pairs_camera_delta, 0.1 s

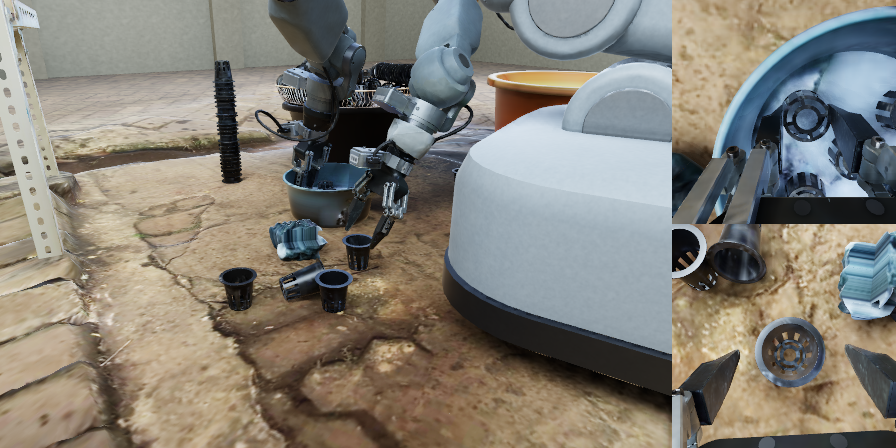R 40 21 842, -44 89 13, -45 -35 82, 83. L -69 -71 1058, -22 84 50, 54 -32 78, 35. Camera 402, 0 -92 -39

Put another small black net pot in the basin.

R: position x=-1 y=+4 z=-1 rotation rx=-0.1 ry=-0.2 rz=+0.0 grip=+1 | L: position x=+1 y=+6 z=+1 rotation rx=+0.0 ry=+0.0 rz=-0.2 grip=-9
